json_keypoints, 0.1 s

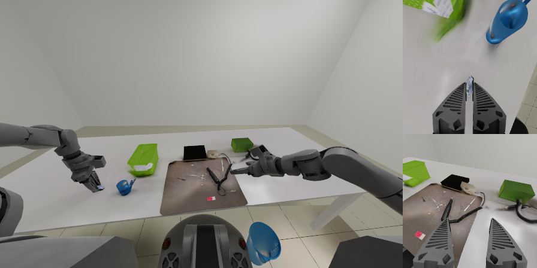R 344 -200 114, 61 36 -71, 51 -86 0, 118. L 282 617 18, 0 0 -100, -93 -37 0, 19. Base. Camera -122 25 609, 87 0 -50, 0 -100 0
{"right": {"points": [271.1, -242.8, 198.8, 309.4, -140.4, 113.7, 379.2, -259.8, 113.8]}, "left": {"points": [281.8, 617.2, 138.0, 263.3, 609.7, 18.0, 299.7, 624.3, 17.9]}, "base": [0.0, 0.0, 0.000]}

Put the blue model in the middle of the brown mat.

{"right": {"points": [271.2, -242.8, 198.9, 309.5, -140.5, 113.8, 379.3, -259.8, 114.0]}, "left": {"points": [278.7, 616.0, 160.7, 260.8, 609.5, 40.9, 293.3, 622.3, 40.5]}}
